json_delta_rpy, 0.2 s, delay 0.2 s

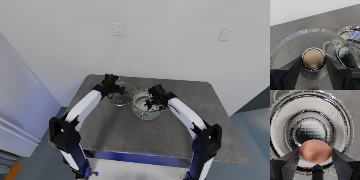R 435 -81 172, 50 17 -85, 42 -90 7, 58. L 482 159 245, 71 -25 -66, -33 -94 0, 45. Camera -60 17 828, 68 5 -73, 9 -100 2

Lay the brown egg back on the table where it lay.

{"right": {"position": {"x": -16.5, "y": -6.8, "z": 0.4}, "rotation": {"roll": 0.1, "pitch": 0.2, "yaw": -0.2}, "grip": 0.57}, "left": {"position": {"x": -0.3, "y": -18.2, "z": -0.2}, "rotation": {"roll": -0.2, "pitch": 0.0, "yaw": -1.4}, "grip": 0.44}}
